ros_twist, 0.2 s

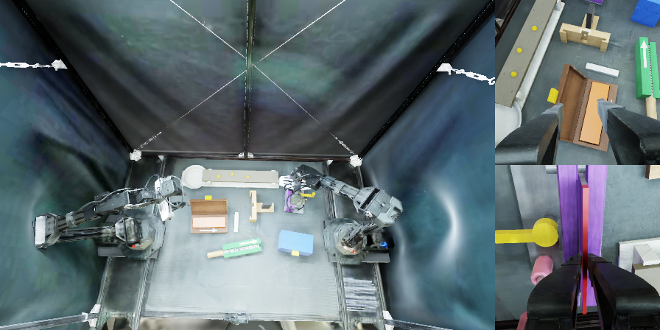R 222 -225 93, 0 0 -100, 10 99 0, 4. L 93 226 301, 26 -71 -65, -94 -34 -1, 30. Camera -218 -1 1239, 44 -1 -90, 2 -100 2

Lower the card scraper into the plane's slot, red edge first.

right_twist: {linear: {x: 0.001, y: -0.003, z: 0.037}, angular: {x: 0.00, y: 0.00, z: 0.00}}
right_gripper: {position: 0.000}
left_twist: {linear: {x: 0.014, y: -0.014, z: -0.020}, angular: {x: 0.23, y: -0.16, z: -0.12}}
left_gripper: {position: 0.030}
